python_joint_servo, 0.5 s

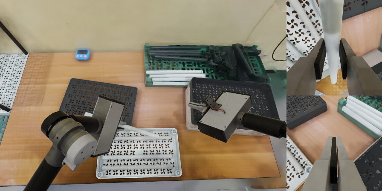R joints 133 -57 -146 -95 50 49 4, 518 -137 167, 52 53 -67, 71 -70 -1, 0. L joints -92 -99 129 -108 -1 91 -106, 455 108 136, 25 -35 -90, 88 -32 36, 13. Camera 287 68 718, 44 -5 -90, -2 -100 5
right.servo_j([2.328, -0.991, -2.542, -1.664, 0.874, 0.850, 0.072])
right.gripper.move(0.000)
left.servo_j([-1.606, -1.722, 2.258, -1.886, -0.021, 1.583, -1.849])
left.gripper.move(0.013)

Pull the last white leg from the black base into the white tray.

right.servo_j([2.315, -0.996, -2.523, -1.671, 0.853, 0.870, 0.076])
left.servo_j([-1.507, -1.791, 2.197, -1.749, -0.132, 1.457, -2.134])
left.gripper.move(0.000)
